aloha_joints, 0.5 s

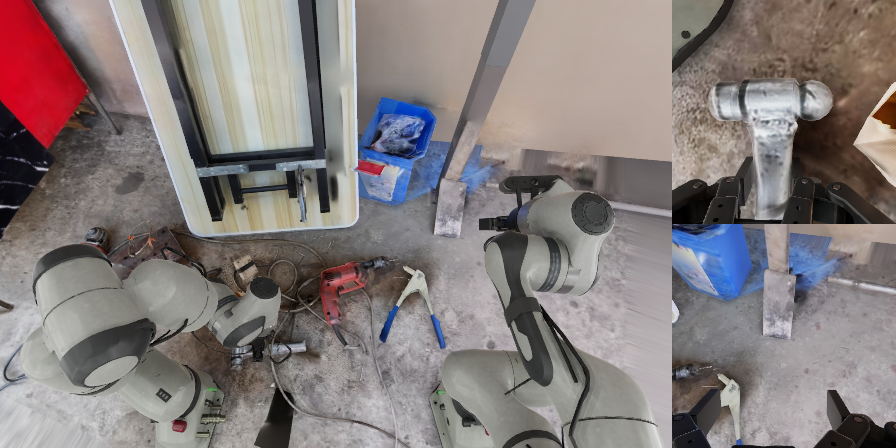R joints -3 -63 -8 -161 -3 126 -9, 347 -436 394, 48 0 -88, 2 -100 1, 88. L joints -32 -4 -23 -174 -9 153 -140, 127 211 20, -19 21 -96, 98 7 -17, 35. Camera -159 -46 1240, 51 2 -86, 1 -100 -1
[-0.551, -0.078, -0.406, -3.037, -0.163, 2.678, -2.436, 0.40, -0.052, -1.108, -0.135, -2.812, -0.049, 2.191, -0.164, 1.00]

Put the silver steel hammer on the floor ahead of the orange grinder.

[-0.550, 0.002, -0.489, -2.733, 0.050, 2.135, -2.815, 0.00, -0.052, -1.108, -0.135, -2.812, -0.049, 2.191, -0.164, 1.00]
